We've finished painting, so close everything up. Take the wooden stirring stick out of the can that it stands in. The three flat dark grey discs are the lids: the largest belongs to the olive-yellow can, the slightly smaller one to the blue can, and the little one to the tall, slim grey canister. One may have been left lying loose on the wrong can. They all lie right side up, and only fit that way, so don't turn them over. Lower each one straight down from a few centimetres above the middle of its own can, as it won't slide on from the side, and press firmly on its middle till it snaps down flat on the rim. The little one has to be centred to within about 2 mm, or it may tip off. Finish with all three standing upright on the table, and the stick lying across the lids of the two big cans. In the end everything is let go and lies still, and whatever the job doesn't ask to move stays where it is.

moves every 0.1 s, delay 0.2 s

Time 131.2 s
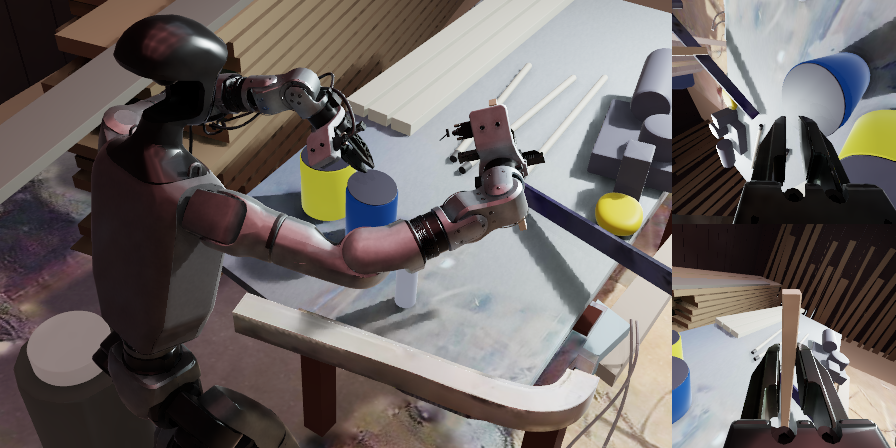C540 R559662498512501599595470488011e510672439 L513698520556582486421558521010e444676542

L501497504
L501501500
L502506500
L502510500
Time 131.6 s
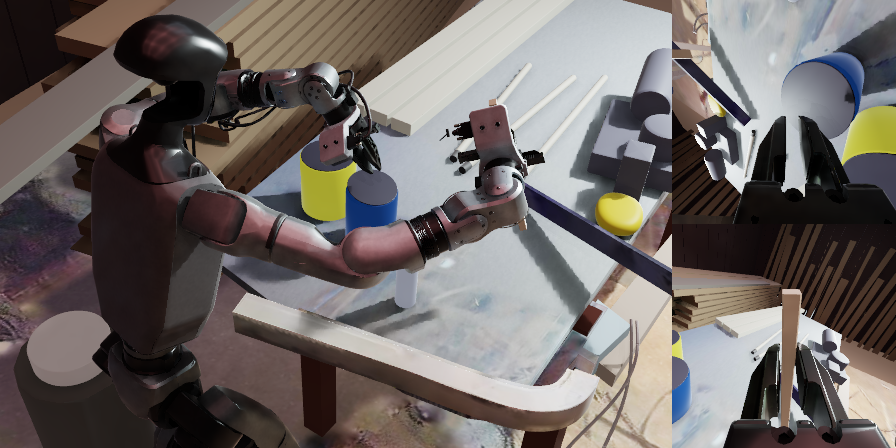C540 R559662498512501599595470488011e510672439 L515699520547587486416549522010e449674538

L502510500
L503510501
L503509501
L501509502501500499500
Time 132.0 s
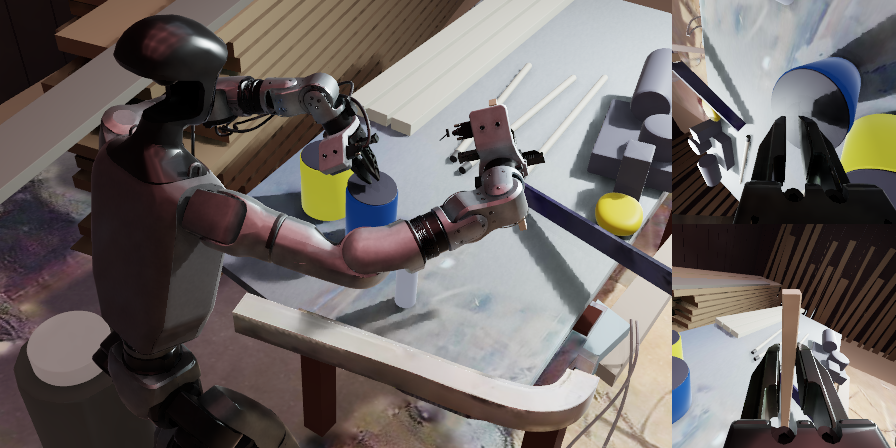C540 R559662498512501599595470488011e510672439 L515705520547587484416549522010e448676539

L497513502501500502500
L494518502500499505500
L494516502499499505500
L491520502499499507500
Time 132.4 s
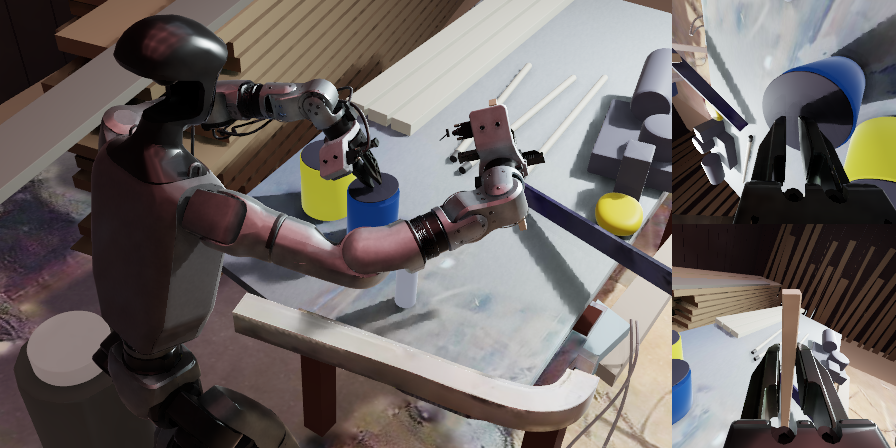C540 R559662498512501599595470488011e510672439 L516705520550585485418552523010e448677539

L488525502499499509500
L486529502499499511500
L485530502499499512500
L484532503500498513500
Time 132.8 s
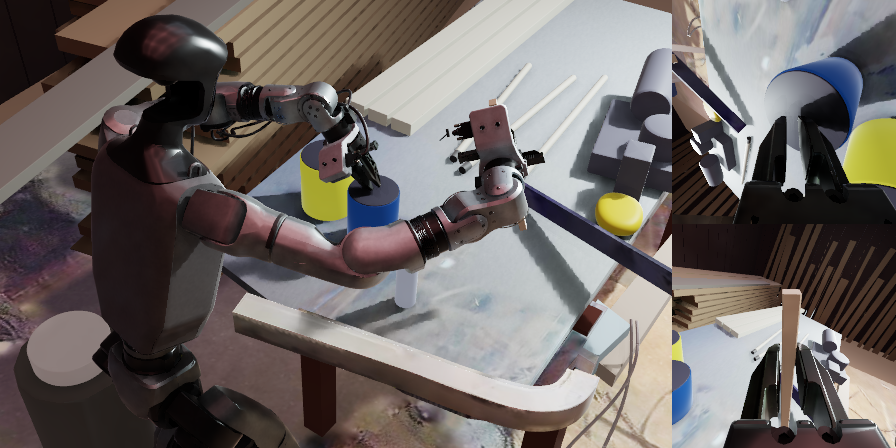C540 R559662498512501599595470488011e510672439 L516707520549585484418552523010e448678539

L481536504500498514500
L479541505500498516500
L476546504499498517500
L474551505499497519500
